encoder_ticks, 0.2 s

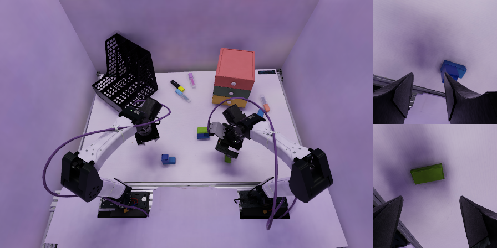R joints 30 78 56 -54 -11 -39, 208 -173 87, 11 29 -95, 94 -33 1, 82. L joints -30 79 66 -64 -14 -48, 229 194 133, 32 12 -94, 34 -94 0, 43. Camera -185 8 952, 52 2 -86, 0 -100 -2
2384,2930,2680,1436,1921,1599,82,1708,2944,2804,1315,1883,1506,43

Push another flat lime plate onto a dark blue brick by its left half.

2358,2916,2651,1425,1873,1463,82,1795,2980,2845,1295,1885,1491,44
